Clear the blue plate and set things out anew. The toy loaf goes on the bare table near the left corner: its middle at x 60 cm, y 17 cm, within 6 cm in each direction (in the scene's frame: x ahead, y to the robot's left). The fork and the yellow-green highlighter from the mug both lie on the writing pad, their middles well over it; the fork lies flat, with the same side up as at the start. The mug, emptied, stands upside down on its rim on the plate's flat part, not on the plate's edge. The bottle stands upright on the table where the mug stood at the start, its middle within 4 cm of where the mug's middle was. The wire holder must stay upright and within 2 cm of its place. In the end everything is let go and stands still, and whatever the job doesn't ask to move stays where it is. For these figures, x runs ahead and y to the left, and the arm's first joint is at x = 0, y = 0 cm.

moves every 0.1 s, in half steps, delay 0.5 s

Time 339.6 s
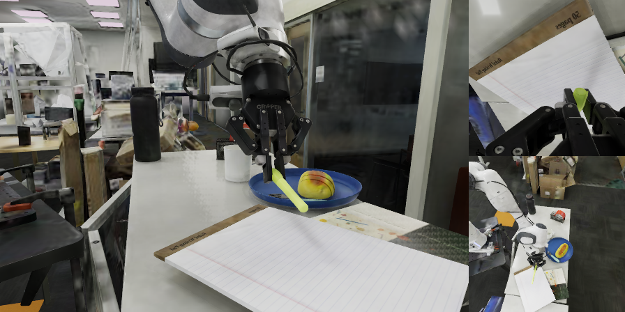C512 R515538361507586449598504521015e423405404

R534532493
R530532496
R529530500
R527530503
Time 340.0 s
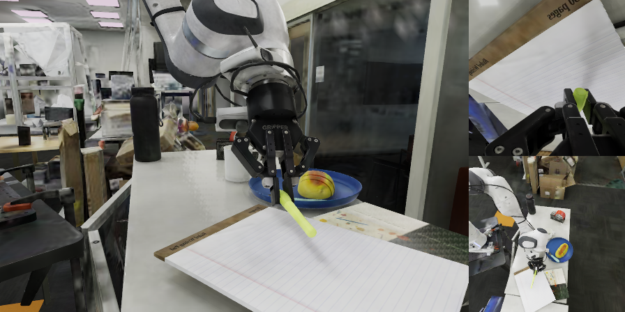C512 R517544356508583445598502517015e426411407

R525530507
R525530509
R522532510
R522532510
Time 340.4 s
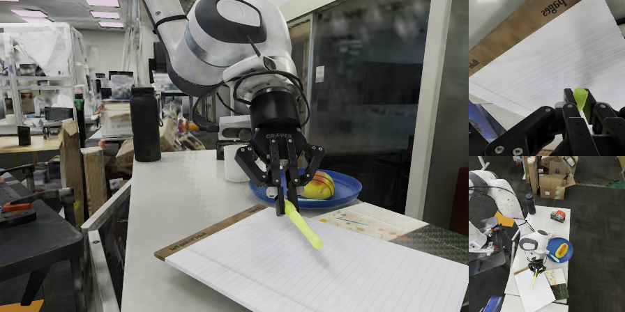C512 R518546354508582443598502517015e428413408

R522530510
R523528508505498498515
R523528508505498498515
R523526508505498498515
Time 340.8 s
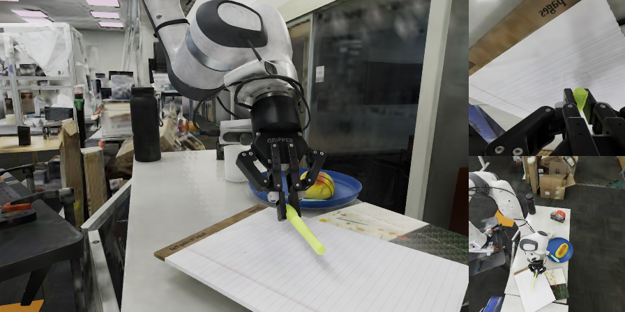C512 R519547354509582443598502517015e429415408

R522524510505498498507
R522522510
R522522510
R519520506
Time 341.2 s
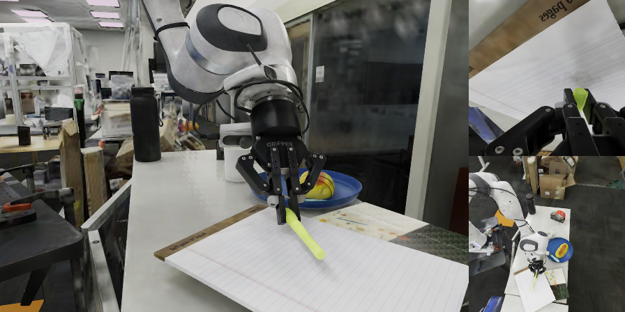C512 R519548354509582443598502518022e429416408

R514514504
R508508501
hold
hold
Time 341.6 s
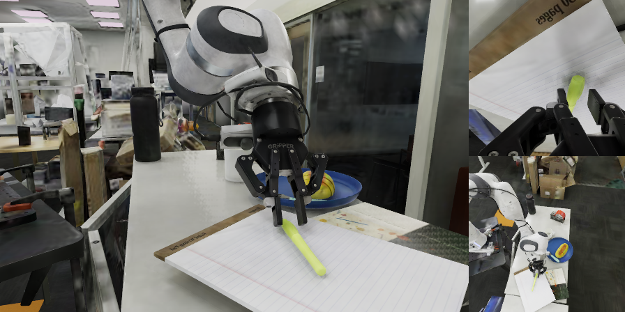C512 R520550355509582444598501517030e430416408

hold
hold
hold
hold
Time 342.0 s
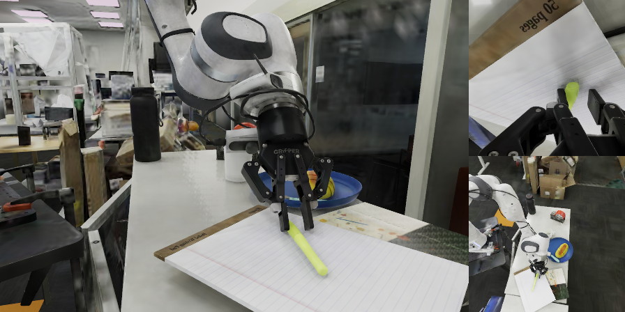C512 R522551355510583445598500518030e432418408

hold
hold
hold
hold
